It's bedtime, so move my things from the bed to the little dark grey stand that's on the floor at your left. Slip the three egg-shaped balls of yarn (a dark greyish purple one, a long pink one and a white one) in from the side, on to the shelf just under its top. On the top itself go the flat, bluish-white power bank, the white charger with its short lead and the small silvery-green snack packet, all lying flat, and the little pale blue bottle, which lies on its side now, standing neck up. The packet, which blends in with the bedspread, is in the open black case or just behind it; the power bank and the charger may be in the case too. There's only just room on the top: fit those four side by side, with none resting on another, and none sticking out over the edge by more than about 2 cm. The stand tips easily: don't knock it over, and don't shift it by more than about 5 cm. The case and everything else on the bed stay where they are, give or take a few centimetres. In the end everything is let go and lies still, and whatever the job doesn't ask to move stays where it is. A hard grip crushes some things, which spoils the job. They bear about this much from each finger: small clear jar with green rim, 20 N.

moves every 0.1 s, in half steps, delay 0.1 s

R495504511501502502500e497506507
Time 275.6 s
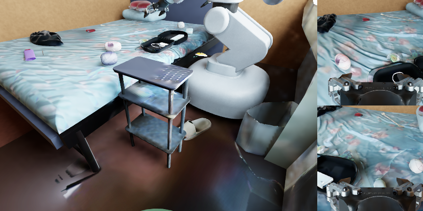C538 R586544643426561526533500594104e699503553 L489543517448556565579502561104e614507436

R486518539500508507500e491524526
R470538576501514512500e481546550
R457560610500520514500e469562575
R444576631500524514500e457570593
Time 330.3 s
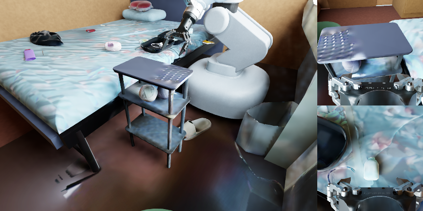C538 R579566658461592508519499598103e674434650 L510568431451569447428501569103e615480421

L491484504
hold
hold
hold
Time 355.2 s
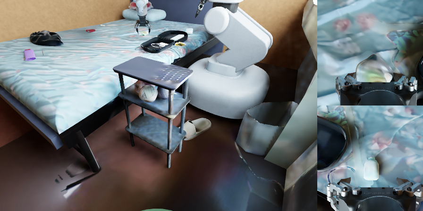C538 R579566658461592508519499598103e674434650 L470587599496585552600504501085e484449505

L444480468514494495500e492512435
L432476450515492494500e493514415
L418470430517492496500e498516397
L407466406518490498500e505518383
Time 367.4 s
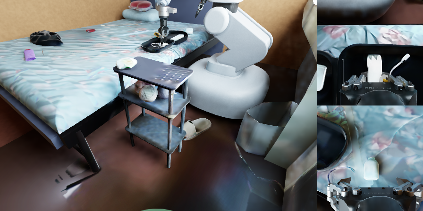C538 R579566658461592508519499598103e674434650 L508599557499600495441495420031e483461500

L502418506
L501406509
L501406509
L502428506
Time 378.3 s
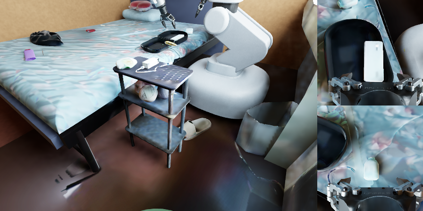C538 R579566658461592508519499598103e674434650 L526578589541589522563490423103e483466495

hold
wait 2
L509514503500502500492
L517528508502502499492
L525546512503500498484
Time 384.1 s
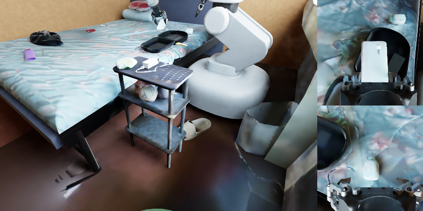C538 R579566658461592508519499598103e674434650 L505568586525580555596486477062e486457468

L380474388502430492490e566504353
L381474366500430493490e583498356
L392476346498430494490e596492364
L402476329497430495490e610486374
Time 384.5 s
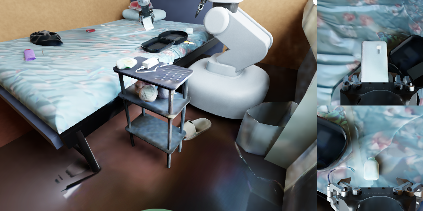C538 R579566658461592508519499598103e674434650 L479563562499579562594480527062e501457439

L422474319495432493490e621482386
L439472312494434495490e628476400
L457472306491438497490e630470418
L478470312491444497490e632470431
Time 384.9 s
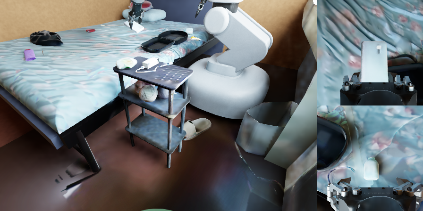C538 R579566658461592508519499598103e674434650 L462558524474582551569479569062e525453417

L494468322491448497490e629468448
L505468334491450497490e622468462
L517470352491456497490e611470475
L523470370492464498490e601470484
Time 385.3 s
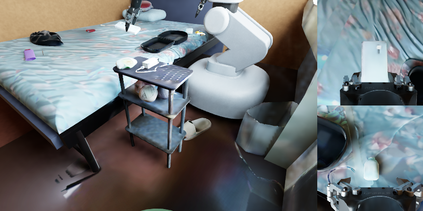C538 R579566658461592508519499598103e674434650 L460553488460586532538483591062e550447407

L525472391492470498490e586474492
L523478414493476497490e568478497
L520482440496482498490e550484499
L511488463497490499490e530490501
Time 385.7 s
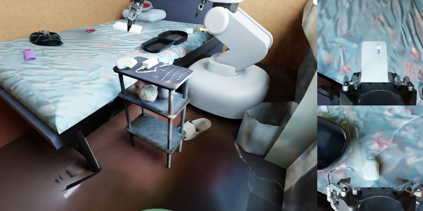C538 R579566658461592508519499598103e674434650 L465548467457588519518487598062e566442405

L504494485e513494501
hold
hold
hold
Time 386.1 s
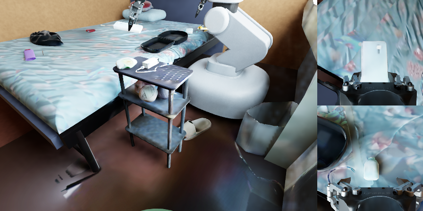C538 R579566658461592508519499598103e674434650 L466547464457588517515488598062e571441405

hold
L504504456497486499490e520498501
L526512347494450495490e570498503
L582528223491410487490e627500512
L566522295493436490490e593500512
L624530291495426486490e602506522
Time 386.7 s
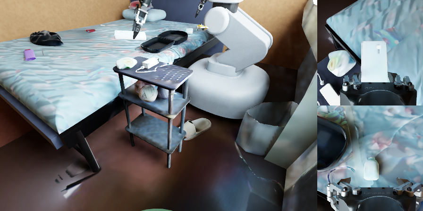C538 R579566658461592508519499598103e674434650 L474550430458591497477493597062e585441407

L703542273501400480490e635516538
L668536317498426482490e602510532
L647534397504446485490e574514530
L624528437507454488490e559514525
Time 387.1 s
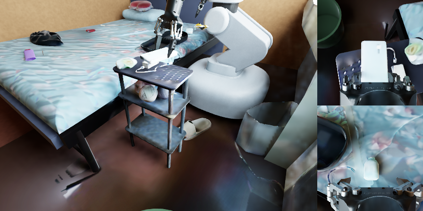C538 R579566658461592508519499598103e674434650 L504557393475595479431498572062e605442412

L592520444500470490490e540506519
L514506493502494499490
hold
hold
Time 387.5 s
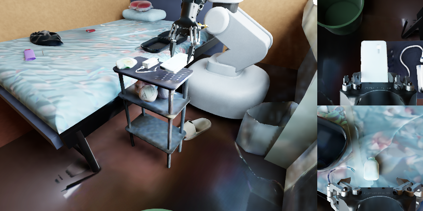C538 R579566658461592508519499598103e674434650 L518560385484596477420501560062e611444415

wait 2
L502512499
L502522499
L502530499
L500530500
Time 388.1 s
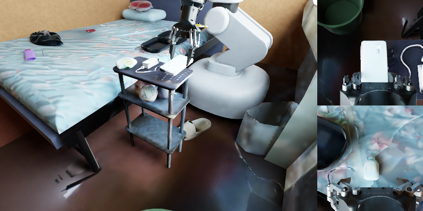C538 R579566658461592508519499598103e674434650 L518562385484596477420501560062e611445415

L502526499
L502522499
L502518499
L500514500
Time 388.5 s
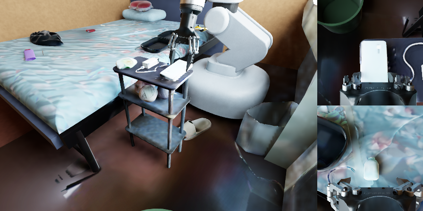C538 R579566658461592508519499598103e674434650 L518567385484596477420500560062e610448414

L500514500
L502514499
L502514499
L502510499
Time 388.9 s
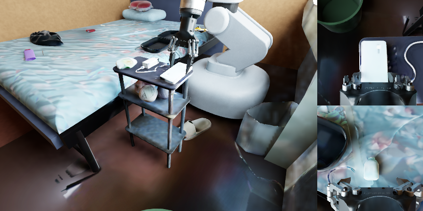C538 R579566658461592508519499598103e674434650 L518569385484596478420500560062e609449413

L500506500
hold
hold
hold
L502500499498500501518
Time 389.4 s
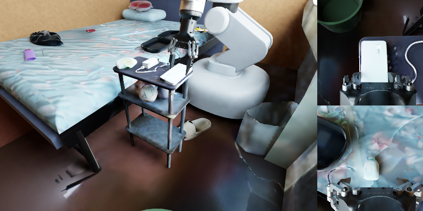C538 R579566658461592508519499598103e674434650 L518570385484596477420500560062e609450413

L502500499498500501518
L501500502500500500515
L501502502500500500505
hold
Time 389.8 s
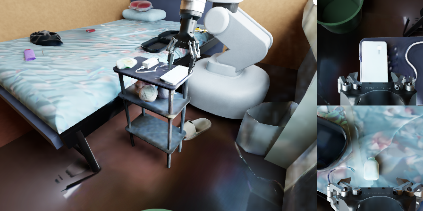C538 R579566658461592508519499598103e674434650 L518570385483596477420501560078e609450413

hold
hold
L501478502
L503458505
L498424521500506500524
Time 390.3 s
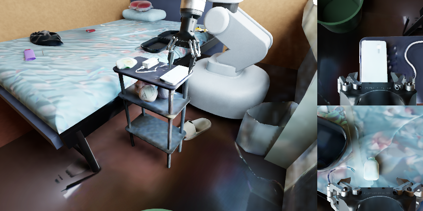C538 R579566658461592508519499598103e674434650 L518568386483596477420500560079e610448414

L493406539500510500524
L481400554498516501518
L476406565497520499506
L475408570499520498500e517482515
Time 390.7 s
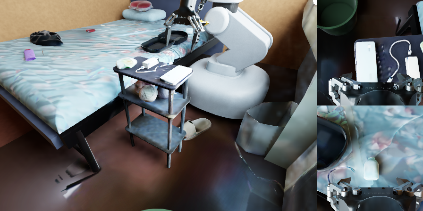C538 R579566658461592508519499598103e674434650 L516551394482596479424500565102e614439417

L475410570500520500500e519494514
L474428554499516503500
L483446539498512501500
L492472517498506501500e506504501
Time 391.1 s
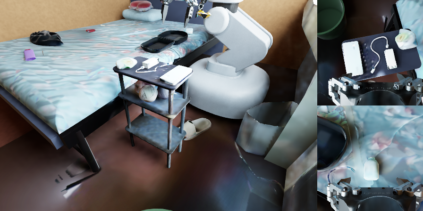C538 R579566658461592508519499598103e674434650 L512535407480596481432500574103e616436419

L498490504e507516500
hold
hold
hold
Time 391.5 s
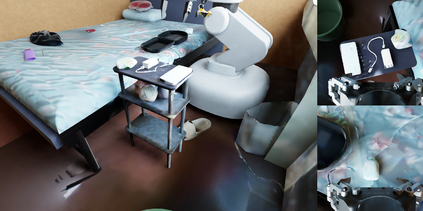C538 R579566658461592508519499598103e675437649 L512533408479596481434500575103e617437420

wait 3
R491520501497500492492
R482538502497502485492
R471552508498504489490
R477530509497506492494e497578502
R472540512499502491500e443524537
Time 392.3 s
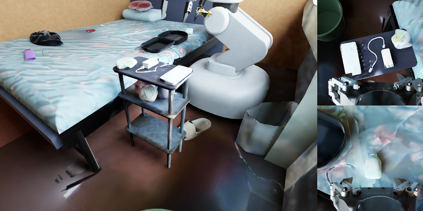C538 R577573657468595506520500598094e682459647 L512533408479596481434500575103e617437420

R477530509497500485500e430494546
R482526510499500484500e427482545
R476542519500500478500e395480560
R472558526501500473500e367480567
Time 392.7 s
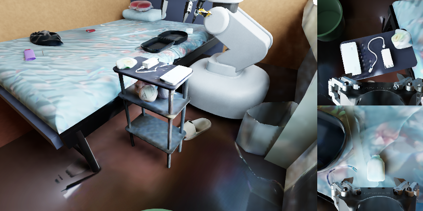C538 R574578656471596503521503598093e675461651 L512533408479596481434500575103e617437420

R481552532503500476500e378478559
R488550542506498481500e394478546
R491544543507500488500e423486529
R496538522503502493500
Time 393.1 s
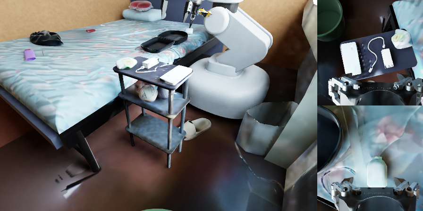C538 R569588657482598503520501598093e658460659 L512533408479596481434500575103e617437420

R497532509
R498520504
R499516503e473492506
R498516501e468488507
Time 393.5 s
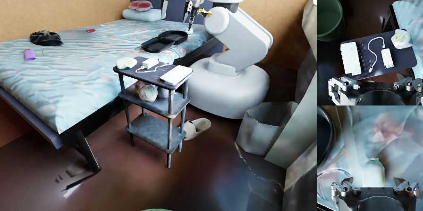C538 R569593659484599503521500598092e652461661 L512533408479596481434500575103e617437420

R498516504
R498514504
R498512501
R500514500e475492505
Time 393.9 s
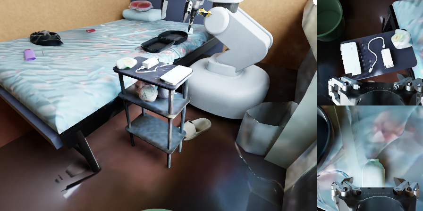C538 R568596660484599504521500598092e647460662 L512533408479596481434500575103e617437420

R500514500e468488507
R498508504
R499504503
hold
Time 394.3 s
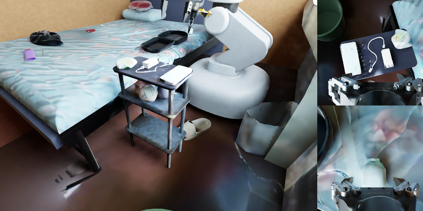C538 R568598660484599504521500598092e644458663 L512533408479596481434500575103e617437420

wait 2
R500500500500500500492
R500500500500500500492
R500500500500500500484
R500500500500500500484
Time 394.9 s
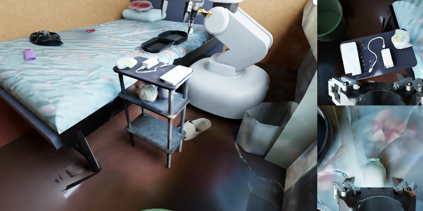C538 R568598660484599503521500598085e644458663 L512533408479596481434500575103e617437420

R500500500500500500484
R500500500500500500484
R500500500500500500484
R500500500500500500484
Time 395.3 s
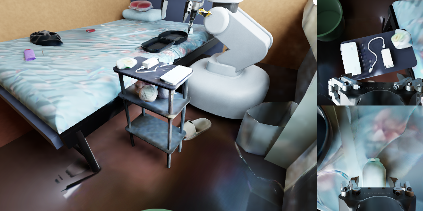C538 R568598660484599503521500598064e644458663 L512533408479596481434500575103e617437420

R500500500500500500484
R500500500500500500484
R500500500500500500484
R500500500500500500492
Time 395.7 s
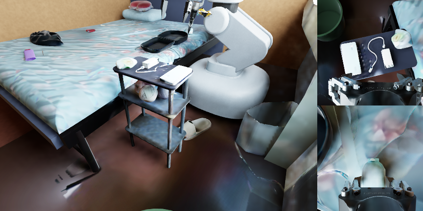C538 R568598660484599503521500598053e644458663 L512533408479596481434500575103e617437420

R500500500500500500492
R500486500500500500492
R500472500
R497446499
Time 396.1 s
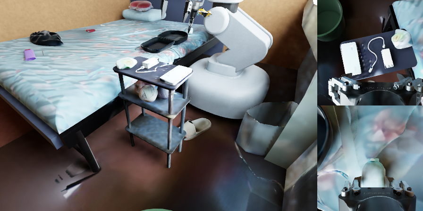C538 R568597660484599503521500598053e645457663 L512533408479596481434500575103e617437420

R497426499e528460495
R492434498e519460496
R496454498
R503480498
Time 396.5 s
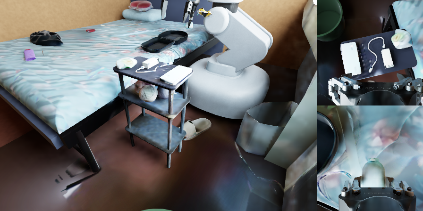C538 R567585660484599503521500598053e649451662 L512533408479596481434500575103e617437420

R502492499
hold
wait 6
R491500504500498500490e494500502
R469500514503492505490e479500505
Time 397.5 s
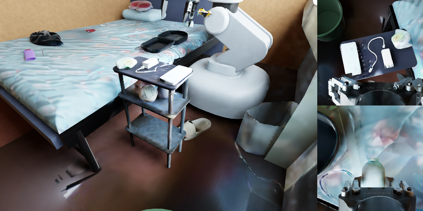C538 R568583660484599503521500598053e650450662 L512533408479596481434500575103e617437420

R433496526508484512490e461500507
R403494535509478516490e446504510
R373492534509470520490e429508510
R351488530509462523490e415510507
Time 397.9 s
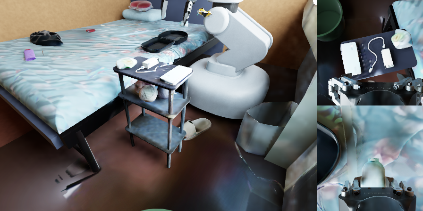C538 R553582664475597505507497600053e641451663 L512533408479596481434500575103e617437420

R337486513509454523490e403514504
R330484496509446520490e394518498
R335486468510438518490e387522490
R346490448507434514490e385526482
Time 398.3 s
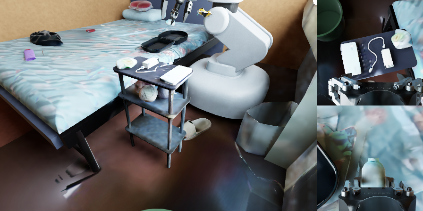C538 R520579662460592498471489595053e622454663 L512533408479596481434500575103e617437420

R368498431507430507490e385532474
R390506425507430500490e387536466
R415514422508432494490e391538458
R439520428512436489490e398538451
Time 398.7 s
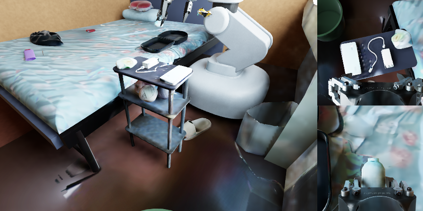C538 R497579646463591481428484567053e599460658 L512533408479596481434500575103e617437420

R461522437514440485490e408536447
R477522448512446482490e418536444
R491520465514454481490e429534447
R497518478514462481490e442528450
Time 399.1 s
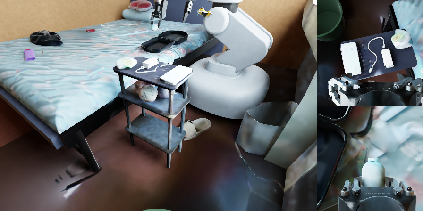C538 R491584633483596478405490528053e581466647 L512533408479596481434500575103e617437420

R500512483511470485490e453524457
R502508492509478489490e469518468
R503504498504488492490e482510481
Re492506491
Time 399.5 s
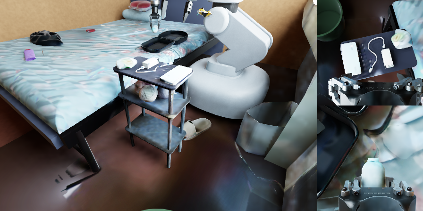C538 R492586630497599484400499508053e572471640 L512533408479596481434500575103e617437420

hold
hold
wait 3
R501512502
R503522501
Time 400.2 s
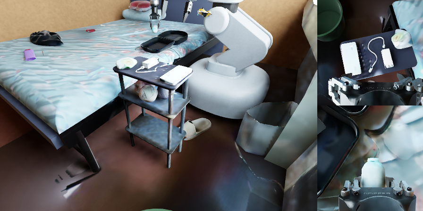C538 R492586630498599484400500507053e571472639 L512533408479596481434500575103e617437420

R502532499
R500530500
R501526502
R501520504
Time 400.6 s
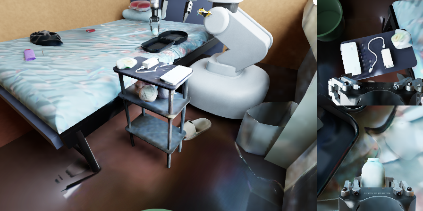C538 R492592630499599483400500507053e570475637 L512533408479596481434500575103e617437420

R499516503
R498514501
R498514501
R500514500e504520495
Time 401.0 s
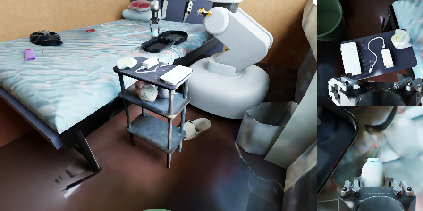C538 R492595630499599483400500507053e570477635 L512533408479596481434500575103e617437420

R500514500e505520497
R499510496
R498504501
hold
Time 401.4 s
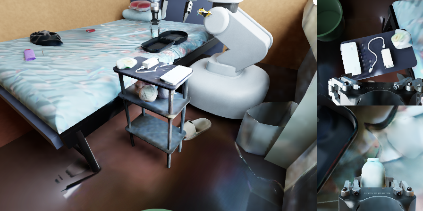C538 R492597630499599484400500507053e570480635 L512533408479596481434500575103e617437420

hold
hold
hold
R502500499500500500524
R500500500500500500524
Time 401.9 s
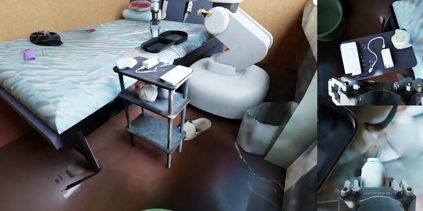C538 R492597630498599484400500507055e570480634 L512533408479596481434500575103e617437420

R500500500500500500519
R500500500500500500506
hold
hold
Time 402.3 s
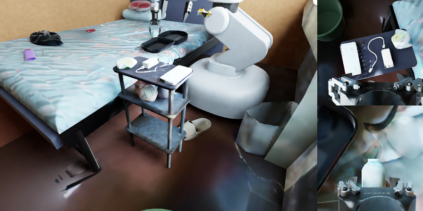C538 R492597630498599484400500507075e570479635 L512533408479596481434500575103e617437420

hold
R501478504
R502456506
R506418513501502502528
R516398513500502500528
R539394517498504501521
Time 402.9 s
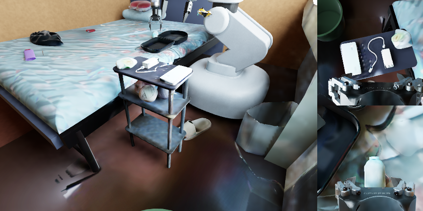C538 R494586633499599484400500508090e575473641 L512533408479596481434500575103e617437420

R557404519498508501506
R571410522500508500500
R567408517500506500500
R566408515498508501500
